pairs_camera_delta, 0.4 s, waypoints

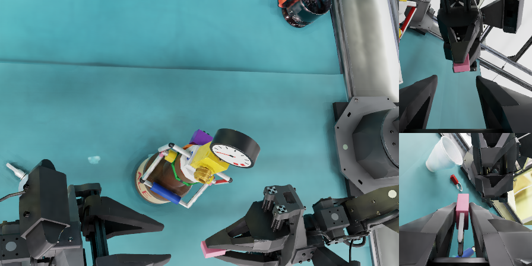R 19 144 573, -95 13 -29, 10 -75 -66, 9. L -49 127 530, 93 -1 38, 26 74 -62, 35. Camera 696, 37 -21 -90

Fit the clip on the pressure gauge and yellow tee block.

R: position x=-27 y=-14 z=-24 rotation rx=+5.1 ry=-4.4 rz=+7.4 grip=-9 | L: position x=+0 y=-1 z=-1 rotation rx=-0.5 ry=+0.1 rz=+0.2 grip=-1
